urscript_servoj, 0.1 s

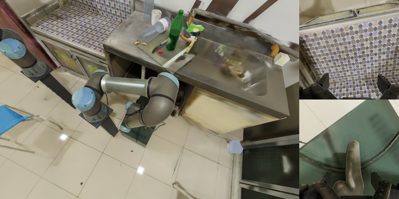R joints 15 -21 137 -206 -90 -134, 217 -582 348, 1 0 -100, -86 50 -1, 76. L joints 73 -126 113 -104 -83 -14, 377 361 1048, 45 -1 -89, 2 100 0, 88. Camera -84 -713 1447, 43 18 -89, 54 -84 9
servoj([0.2622, -0.3674, 2.3910, -3.6036, -1.5658, -2.3395]) # right
rq_move(34) # right
servoj([1.2708, -2.1911, 1.9723, -1.8172, -1.4542, -0.2413]) # left
rq_move(0) # left

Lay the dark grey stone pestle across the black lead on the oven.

servoj([0.2615, -0.5663, 2.4842, -3.4993, -1.5657, -2.3401]) # right
rq_move(22) # right
